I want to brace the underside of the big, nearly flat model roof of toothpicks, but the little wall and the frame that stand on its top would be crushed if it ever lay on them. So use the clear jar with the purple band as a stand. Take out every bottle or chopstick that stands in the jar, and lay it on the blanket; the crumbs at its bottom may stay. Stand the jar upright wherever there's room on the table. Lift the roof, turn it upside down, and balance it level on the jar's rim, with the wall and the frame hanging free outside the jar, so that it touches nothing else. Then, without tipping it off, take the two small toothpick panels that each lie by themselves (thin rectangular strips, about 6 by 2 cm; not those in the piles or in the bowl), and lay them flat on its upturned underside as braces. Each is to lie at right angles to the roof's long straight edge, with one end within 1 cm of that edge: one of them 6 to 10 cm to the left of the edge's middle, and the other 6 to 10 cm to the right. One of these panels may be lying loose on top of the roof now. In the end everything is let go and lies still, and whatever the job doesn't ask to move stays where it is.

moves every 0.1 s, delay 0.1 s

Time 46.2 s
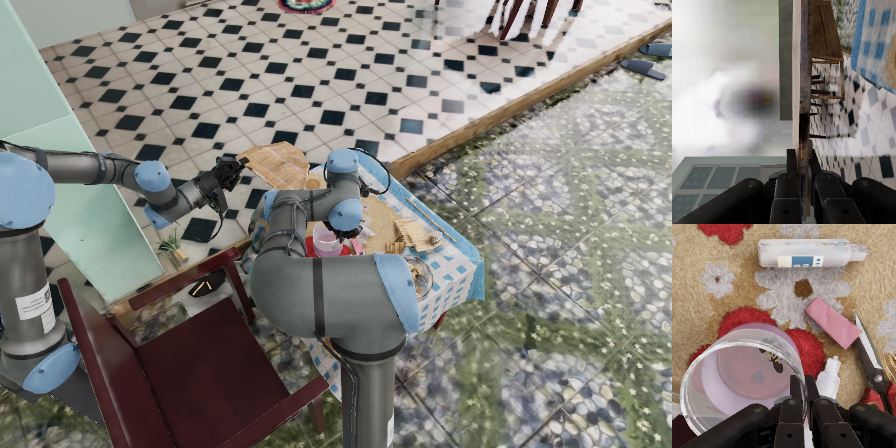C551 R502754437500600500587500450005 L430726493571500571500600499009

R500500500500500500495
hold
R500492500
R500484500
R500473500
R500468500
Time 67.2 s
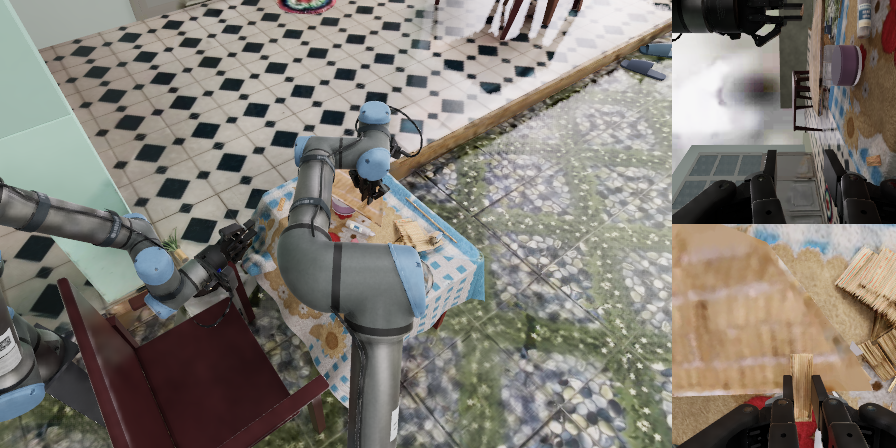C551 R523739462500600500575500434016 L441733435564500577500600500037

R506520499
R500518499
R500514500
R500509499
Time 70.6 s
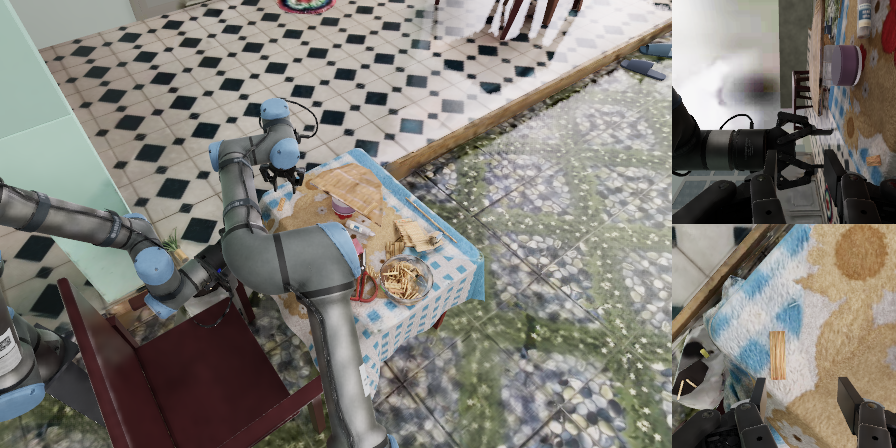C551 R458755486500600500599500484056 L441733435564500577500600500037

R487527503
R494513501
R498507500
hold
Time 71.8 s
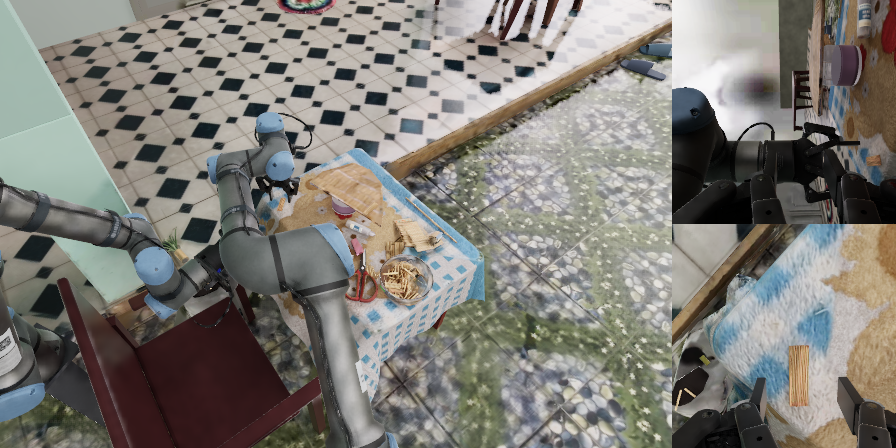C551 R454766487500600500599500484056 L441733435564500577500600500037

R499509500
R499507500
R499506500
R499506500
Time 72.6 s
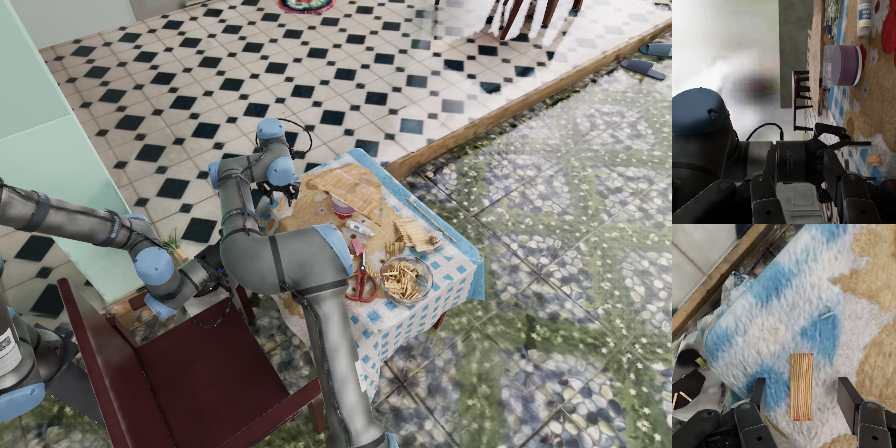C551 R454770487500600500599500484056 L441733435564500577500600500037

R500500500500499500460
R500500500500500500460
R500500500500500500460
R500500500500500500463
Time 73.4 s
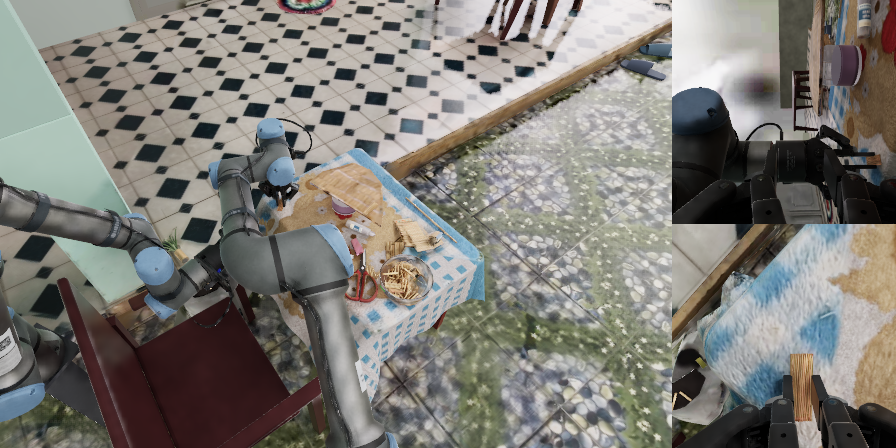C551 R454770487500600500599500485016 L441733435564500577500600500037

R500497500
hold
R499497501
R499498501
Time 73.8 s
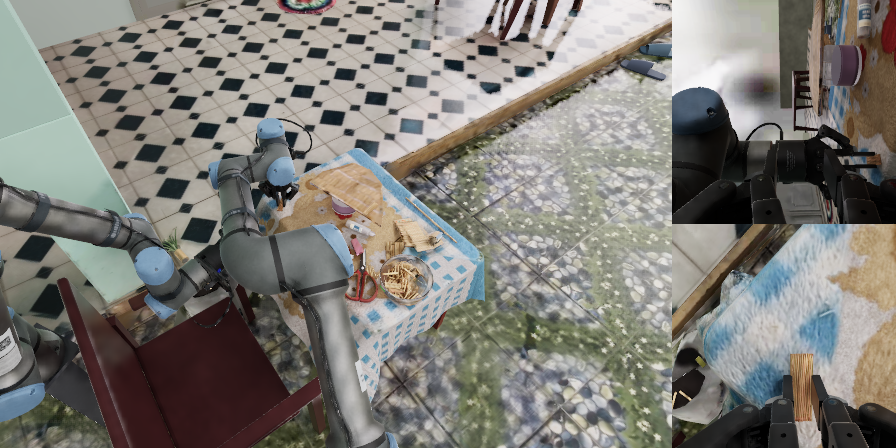C551 R454770487500600500599500485016 L441733435564500577500600500037

R499491501
R500485500
R500475500
R500469501
R499470501
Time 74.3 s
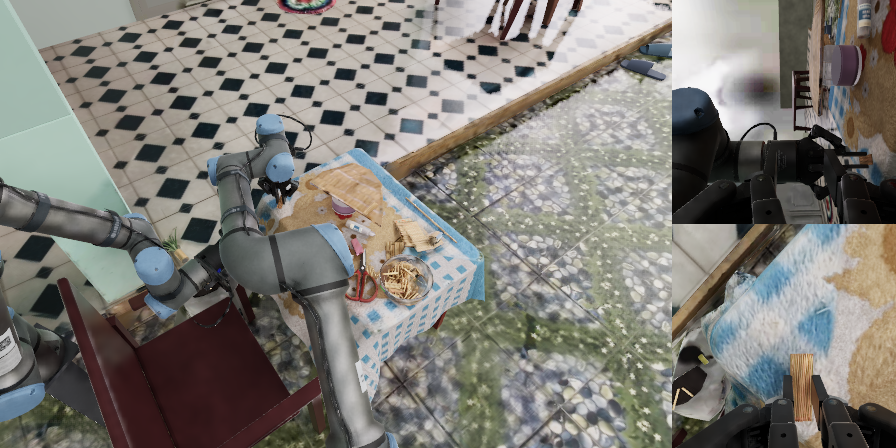C551 R454765486500600500599500485016 L441733435564500577500600500037

R500474501
R500484500
R500491501
R500497500
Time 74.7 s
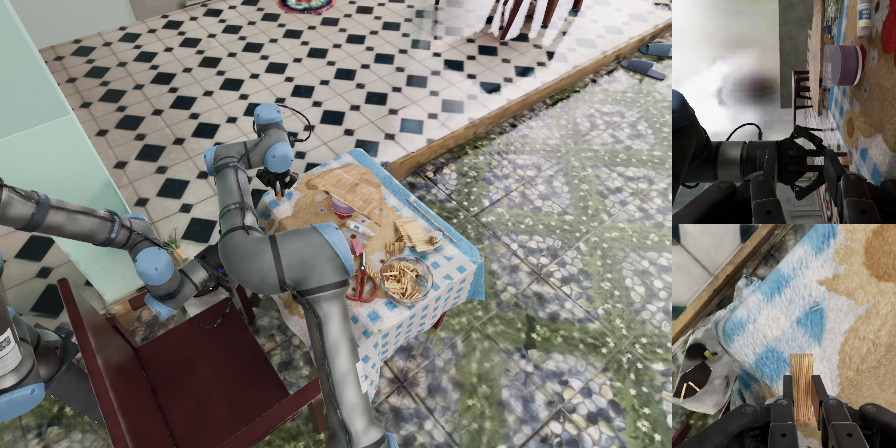C551 R454758487500600500599500485016 L441733435564500577500600500037

R500497501
R500498500
R500498500
hold
R500498501
R500498501
R500498500
hold
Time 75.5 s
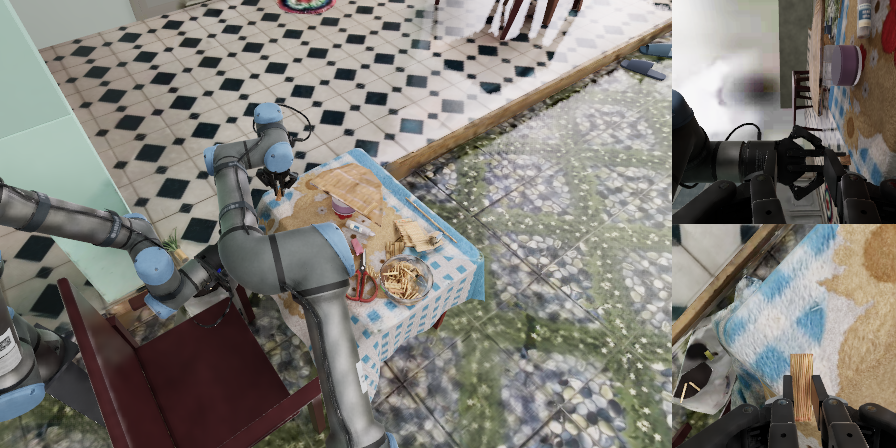C551 R454758487500600500599500485016 L441733435564500577500600500037

hold
hold
hold
hold
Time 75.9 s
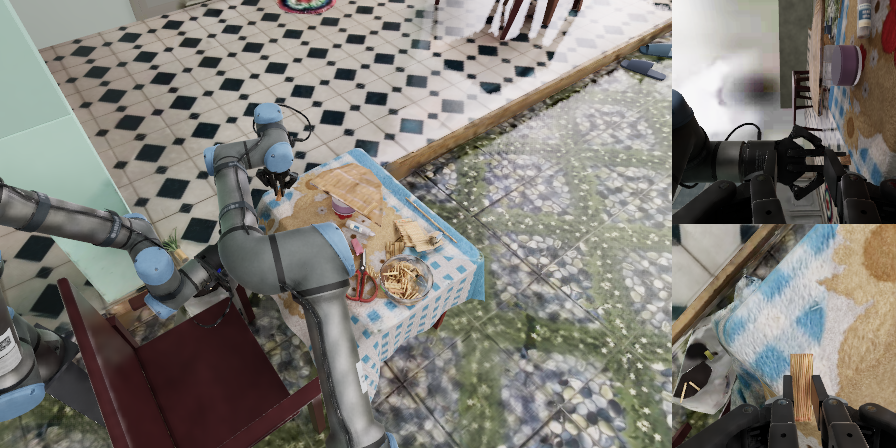C551 R454757487500600500599500485016 L441733435564500577500600500037

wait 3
R501492501501502500490
R503485501502504500490
R506470501504508501490
R510462500505511501490
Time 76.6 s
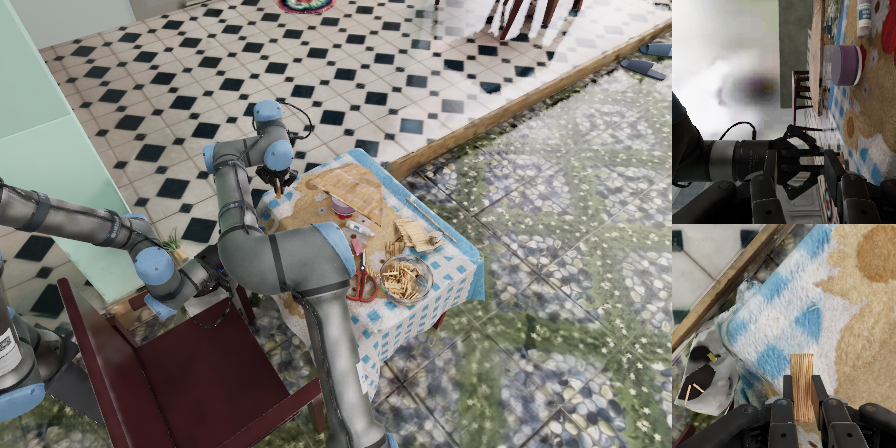C551 R454754487500600502598500481016 L441733435564500577500600500037

R522458501505515501490
R532461501503518501490
R546476502500518500490
R552488502498516500490
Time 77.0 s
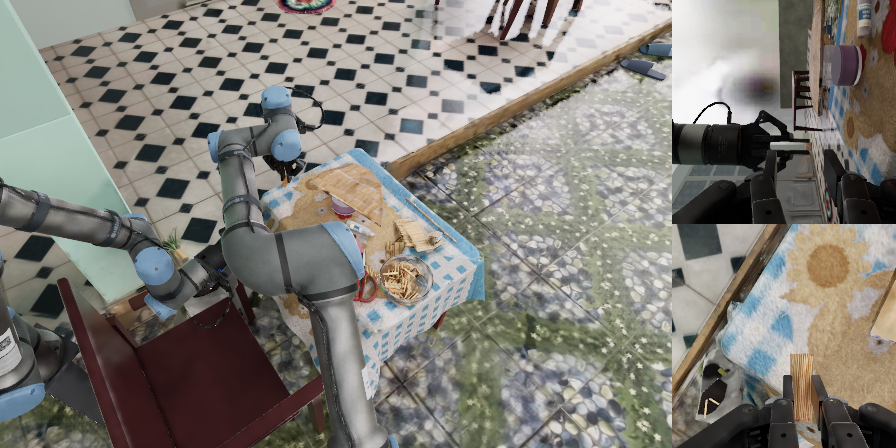C551 R462740487499600507593503463016 L441733435564500577500600500037

R556499502497515500490
R556504501496515500490
R552504501496514500490
R549503501496513500490
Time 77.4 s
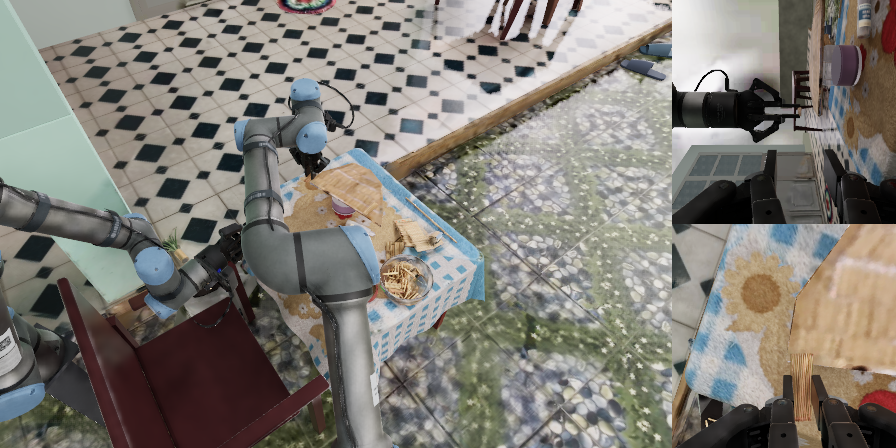C551 R482738488500600503584501446016 L441733435564500577500600500037

R537509501497510501490
R526514501498507501490
R512518500499503500490
R505517500
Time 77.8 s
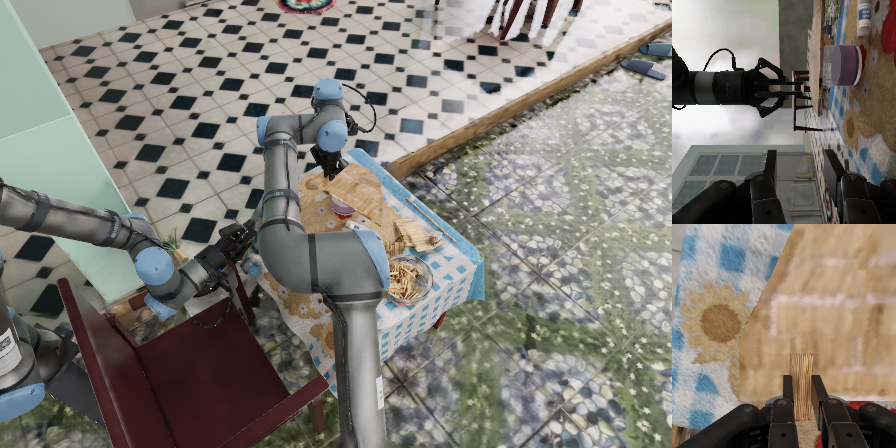C551 R494740488500600500577500437016 L441733435564500577500600500037

R501516499
R500512500
R500507500
R500504500
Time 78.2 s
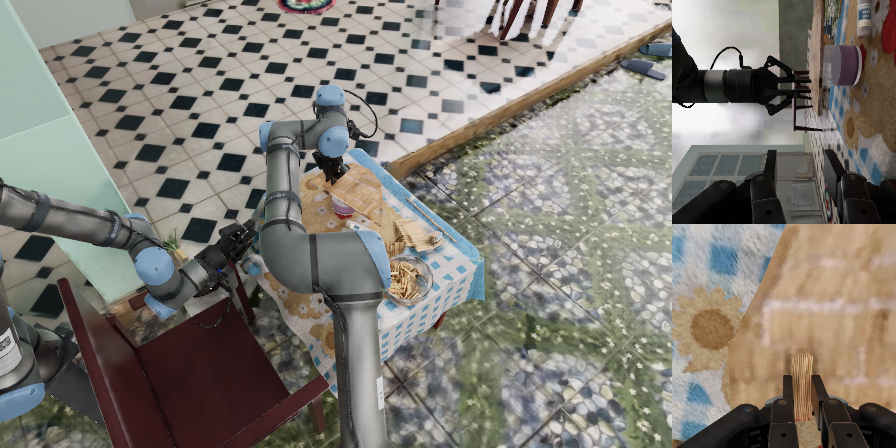C551 R495745488500600500577500436016 L441733435564500577500600500037

R500503500
R500502500
R500502500
R500502500
R500502500
R500502500
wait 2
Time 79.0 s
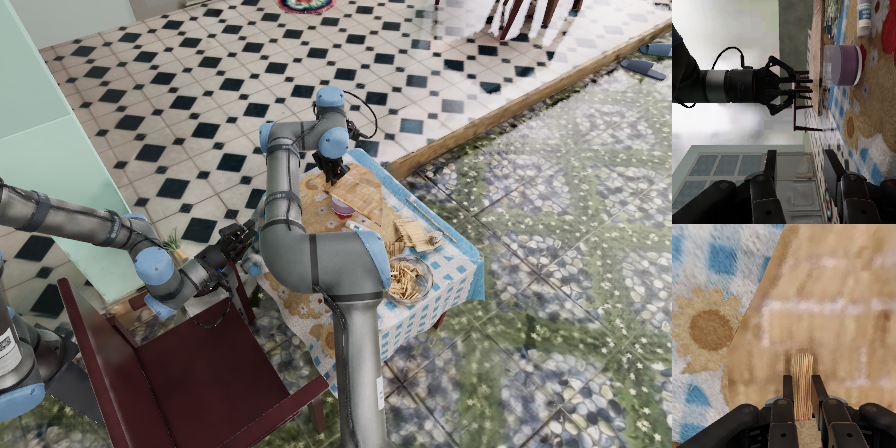C551 R495745488500600500577500436016 L441733435564500577500600500037

hold
hold
R500500500500500500514
R500500500500500500514
R500500500500500500514
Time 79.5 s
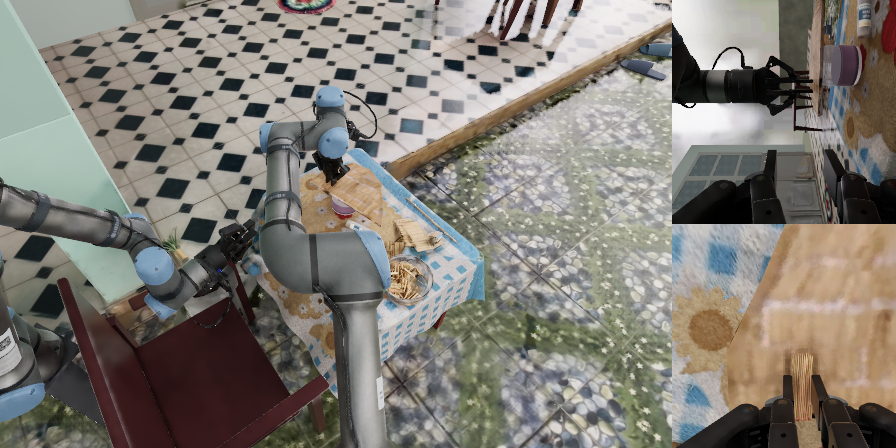C551 R495746488500600500577500436020 L441733435564500577500600500037

R500500500500500500506
R500492500
R500484500
R500476498
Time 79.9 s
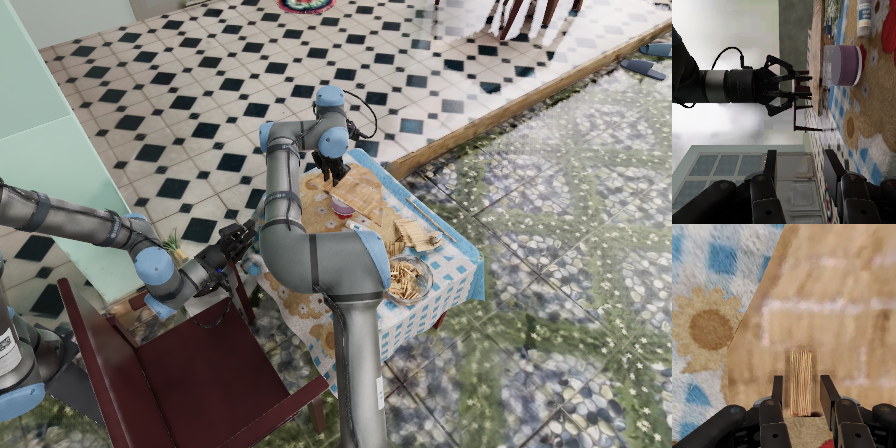C551 R495744488500600500577500436030 L441733435564500577500600500037

R501474495
R505471484503500498514
R508469476506500496514
R511468464508500494529
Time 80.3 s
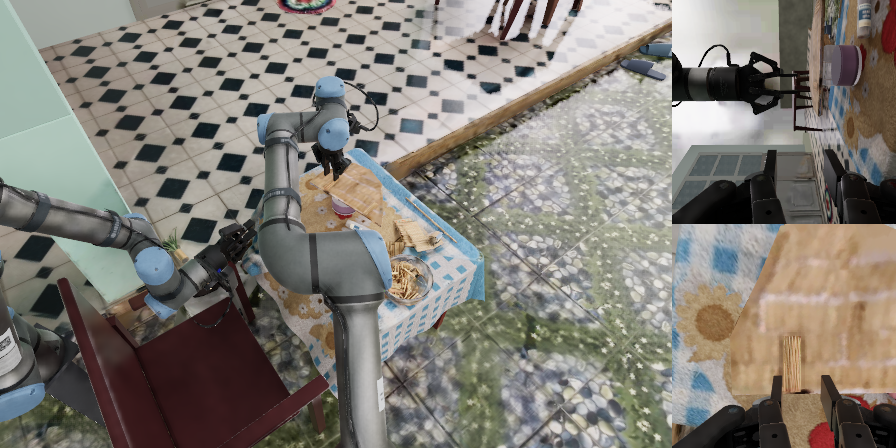C551 R496736484502600501577499436037 L441733435564500577500600500037

R512465460509500493516
R512468460508500493515
R511471465507500494500
R507480476505500496500
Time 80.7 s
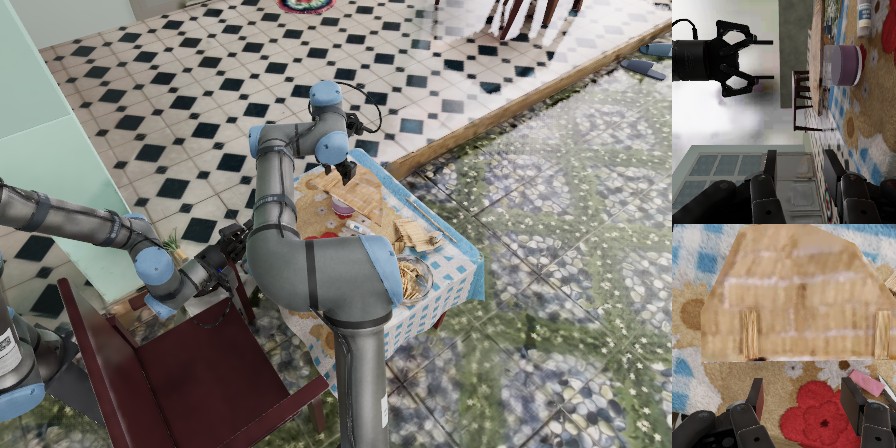C551 R500725471510599511577499436060 L441733435564500577500600500037

R505485482504500497500
R502493492
R501496496
R500498500
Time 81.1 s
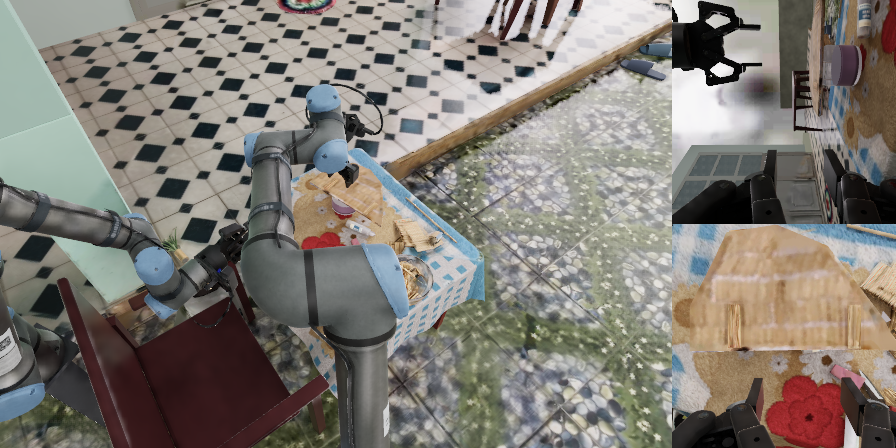C551 R502720465514598515577499436060 L441733435564500577500600500037

hold
hold
hold
hold
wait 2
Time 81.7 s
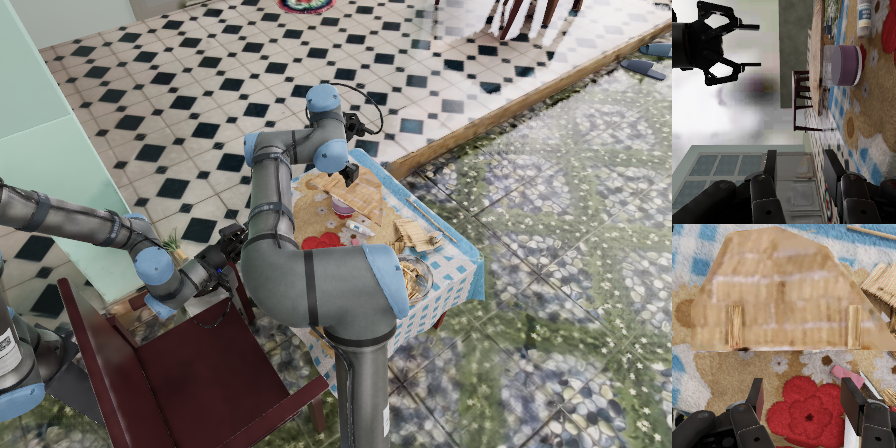C551 R502720465514598516577499436060 L441733435564500577500600500037

hold
hold
hold
hold
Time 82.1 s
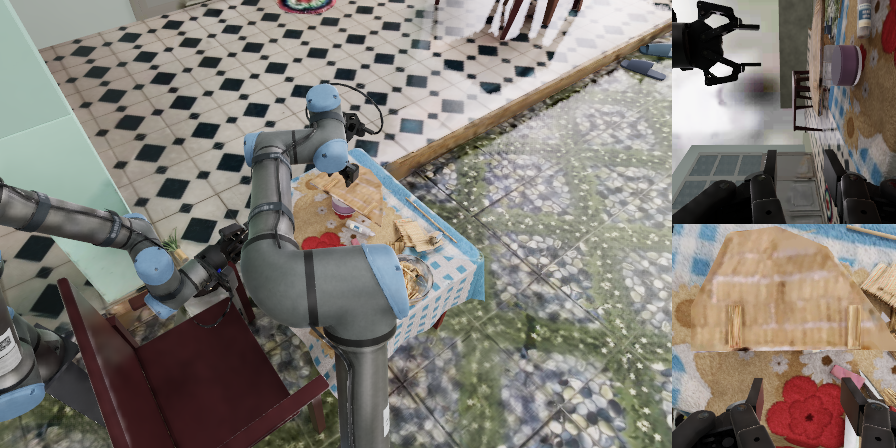C551 R502720465514598516577499436060 L441733435564500577500600500037

hold
hold
hold
hold
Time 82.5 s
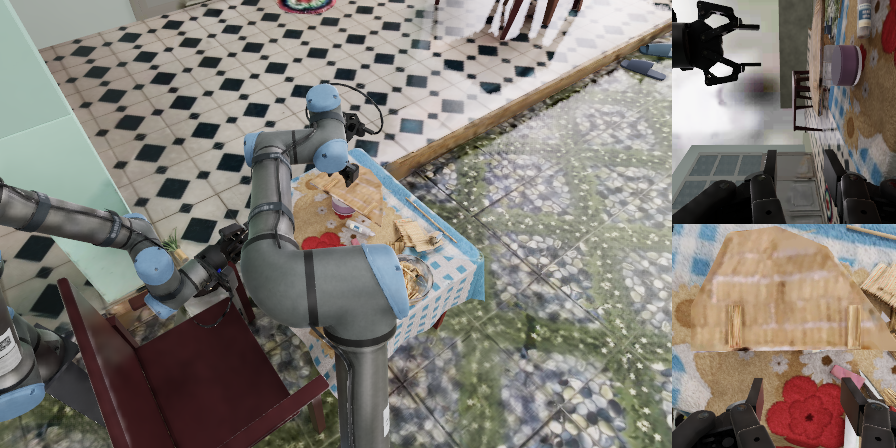C551 R502720465514598516577499436060 L441733435564500577500600500037

hold
hold
hold
hold
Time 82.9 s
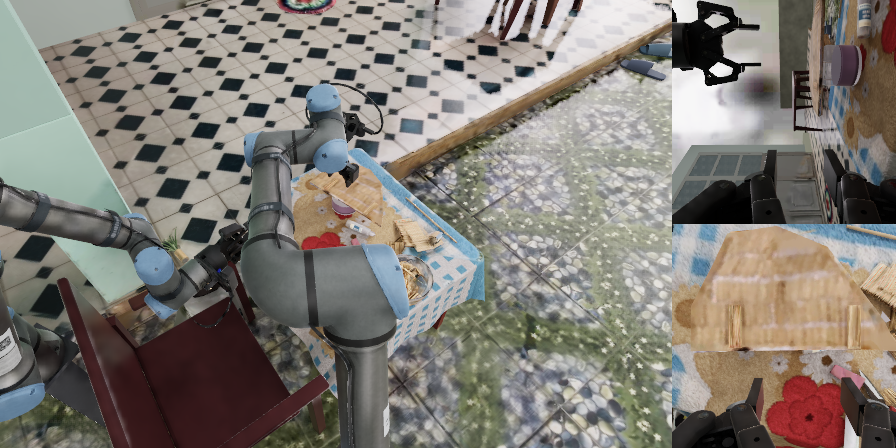C551 R502720465514598516577499436060 L441733435564500577500600500037

done
